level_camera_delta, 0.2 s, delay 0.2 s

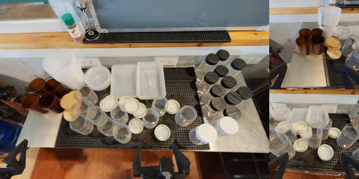R 47 436 23, -7 43 90, 100 1 7, 99. L -403 415 37, 2 35 94, 100 2 -3, 99. Camera 576, -4 89 45, 100 4 0

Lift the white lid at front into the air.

R531530525478478492486 L498502499
